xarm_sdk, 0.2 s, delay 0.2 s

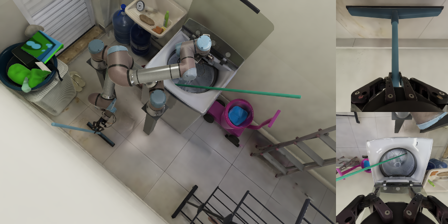R 369 -360 1307, 48 -2 -88, 0 100 -2, 87. L -434 71 330, -93 -1 -37, 1 -100 1, 24. Camera -504 -521 2448, 33 7 -94, 63 -76 16
right.set_servo_cartesian([369.0, -359.6, 1307.5, -178.8, 28.4, -179.5])
right.set_gripper_position(846)
left.set_servo_cartesian([-434.3, 71.5, 329.5, 179.0, 68.3, -0.5])
left.set_gripper_position(233)

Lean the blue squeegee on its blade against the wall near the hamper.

left.set_servo_cartesian([-439.9, 71.0, 315.6, 178.8, 67.7, -1.0])
left.set_gripper_position(0)
